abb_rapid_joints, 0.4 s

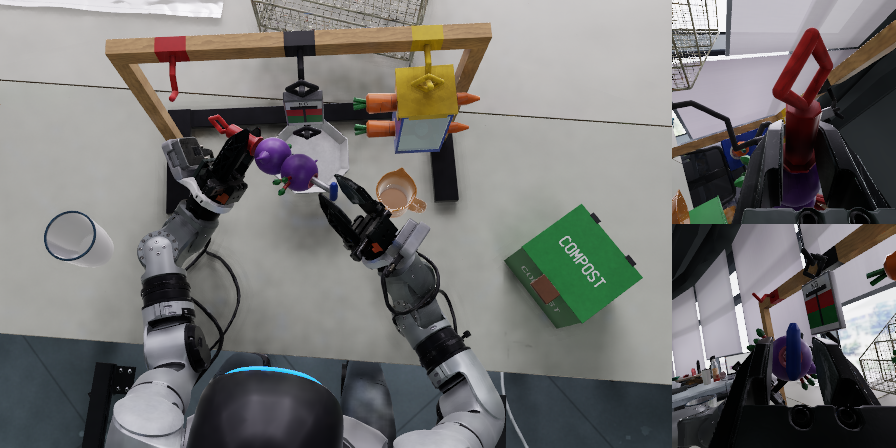R joints -30 -28 38 10 62 -37 34, 314 -17 188, 50 66 56, 86 -48 -20, 27. L joints -40 9 29 33 -79 56 -42, 381 98 173, 67 -50 56, -43 35 83, 18. Camera 86 -43 927, 24 2 -97, 10 -100 0
T_ROB_R: MoveAbsJ [-30.2,-27.5,38.2,10.0,62.1,-37.0,33.7], vmax, fine, tool0;
T_ROB_R: g_MoveTo 27.1;
T_ROB_L: MoveAbsJ [-39.6,8.5,28.7,32.8,-79.1,55.8,-42.3], vmax, fine, tool0;
T_ROB_L: g_MoveTo 17.8;

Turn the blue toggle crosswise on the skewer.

T_ROB_R: MoveAbsJ [-26.5,-28.8,37.4,10.6,63.7,-39.0,38.5], vmax, fine, tool0;
T_ROB_R: g_MoveTo 28.5;
T_ROB_L: MoveAbsJ [-38.3,8.8,29.2,29.2,-80.0,56.4,-39.2], vmax, fine, tool0;
T_ROB_L: g_MoveTo 0.6;
